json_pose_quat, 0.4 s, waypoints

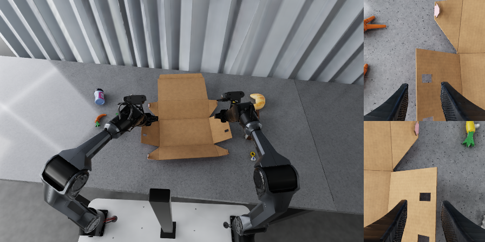R 433 -241 98, 51 5 -86, 12 -99 1, 36. L 390 138 99, 49 6 -87, 10 -99 -1, 35. Camera -100 -31 834, 56 -1 -83, 3 -100 3
{"right": {"position": [0.433, -0.241, 0.098], "rotation": [0.008, -0.963, -0.058, -0.263], "gripper": 0.036}, "left": {"position": [0.390, 0.138, 0.099], "rotation": [0.017, -0.965, -0.048, -0.256], "gripper": 0.035}}

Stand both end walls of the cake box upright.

{"right": {"position": [0.423, -0.246, 0.079], "rotation": [0.014, -0.968, -0.052, -0.243]}, "left": {"position": [0.381, 0.136, 0.080], "rotation": [0.013, -0.970, -0.048, -0.239], "gripper": 0.036}}
